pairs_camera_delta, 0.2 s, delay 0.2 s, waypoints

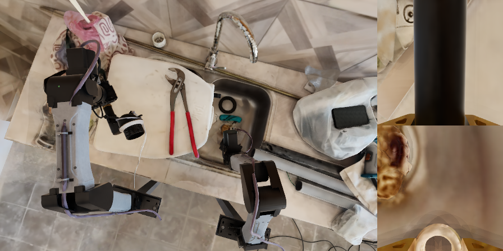R 208 87 1000, 16 -20 97, 91 42 -6, 26. L -287 -95 665, -20 -6 98, 90 -41 16, 27. Camera 858, 0 -13 -99

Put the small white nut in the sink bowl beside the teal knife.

R: position x=-1 y=-1 z=+1 rotation rx=-0.1 ry=-0.3 rz=-0.4 grip=-10 | L: position x=+0 y=+0 z=+0 rotation rx=+0.0 ry=-0.2 rz=+0.8 grip=-27
